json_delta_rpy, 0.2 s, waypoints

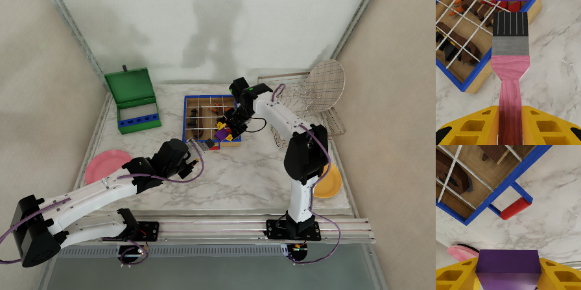R 349 -48 159, -4 47 -88, -72 -63 -30, 40. L 237 77 171, 62 -41 -67, -72 -63 -29, 17. Camera -116 -2 854, 51 -2 -86, -1 -100 2

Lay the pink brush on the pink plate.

{"right": {"position": {"x": -0.3, "y": -0.9, "z": -2.2}, "rotation": {"roll": -0.7, "pitch": 0.5, "yaw": 0.1}, "grip": 0.00}, "left": {"position": {"x": -6.8, "y": -1.4, "z": 6.7}, "rotation": {"roll": -1.0, "pitch": -0.3, "yaw": -1.6}, "grip": 0.00}}
